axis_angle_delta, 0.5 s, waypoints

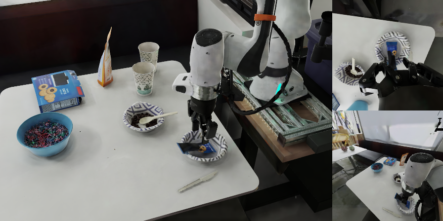R 376 207 85, -1 0 -100, -10 100 0, 61. Camera 737 934 852, -25 -73 -64, -95 32 1

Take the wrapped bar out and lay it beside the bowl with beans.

position: -0.2 -0.5 -6.0; rotation: -0.99 0.06 -0.10 0.2; gripper: 6.1
